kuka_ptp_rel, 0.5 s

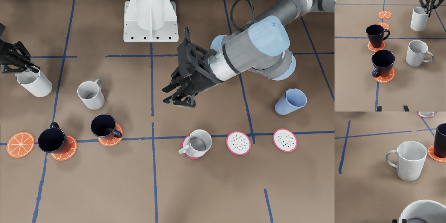R joints 47 -100 95 -2 130 2, 354 -432 132, 11 63 -77, 98 -18 0, 10. L joints -49 -133 -82 -139 -137 5, 547 38 260, 0 -64 -76, -100 1 0, 33. Camera 836 -5 808, -40 7 -92, 6 100 5

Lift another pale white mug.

R: PTP_REL {A1 -3.42, A2 12.37, A3 4.56, A4 -16.75, A5 -1.26, A6 -1.74}
R: GRIP(0.0)
L: GRIP(33.7)
